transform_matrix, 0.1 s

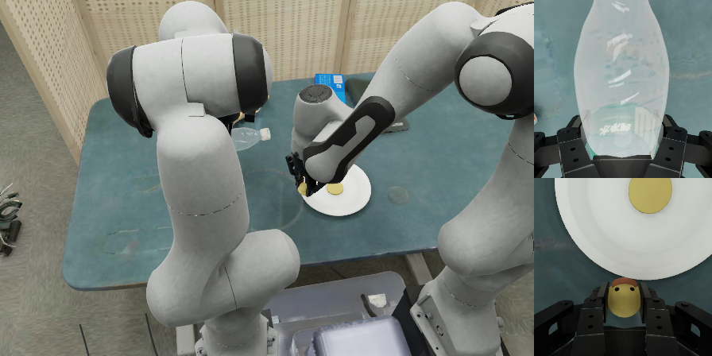R 356 21 75, 0 1 -100, -83 -56 0, 27. L 517 215 112, -1 9 -100, -97 25 4, 57. Camera -332 233 1033, 61 -10 -79, -16 -99 0
right matrix: 0.560 -0.828 -0.004 0.356 -0.828 -0.560 0.005 0.021 -0.007 0.000 -1.000 0.075; gripper: 0.027
left matrix: -0.248 -0.969 -0.014 0.517 -0.965 0.246 0.088 0.215 -0.082 0.035 -0.996 0.112; gripper: 0.057

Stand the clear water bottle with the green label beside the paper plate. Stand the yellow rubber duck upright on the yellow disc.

right matrix: 0.563 -0.827 -0.003 0.371 -0.827 -0.563 -0.002 -0.024 0.000 0.004 -1.000 0.076; gripper: 0.000
left matrix: -0.256 -0.966 -0.036 0.506 -0.964 0.258 -0.058 0.207 0.065 0.020 -0.998 0.122; gripper: 0.017
